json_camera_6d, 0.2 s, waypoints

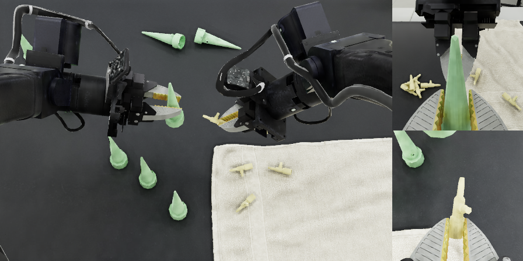R 51 -14 698, -69 32 65, 10 -85 52, 9. L -36 -40 649, 97 11 21, 1 87 -49, 17. Camera 716, -2 -48 -88
{"right": {"position": [0.051, -0.014, 0.698], "rotation": [-0.721, -0.422, -0.550, 0.099, -0.848, 0.521], "gripper": 0.009}, "left": {"position": [-0.036, -0.040, 0.649], "rotation": [0.235, -0.480, -0.845, 0.009, 0.871, -0.492], "gripper": 0.017}}

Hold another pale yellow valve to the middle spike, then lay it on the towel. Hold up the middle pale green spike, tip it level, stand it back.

{"right": {"position": [0.043, -0.020, 0.670], "rotation": [-0.683, -0.406, -0.607, 0.088, -0.871, 0.483], "gripper": 0.000}, "left": {"position": [-0.037, -0.039, 0.649], "rotation": [0.236, -0.477, -0.847, 0.010, 0.872, -0.489], "gripper": 0.000}}
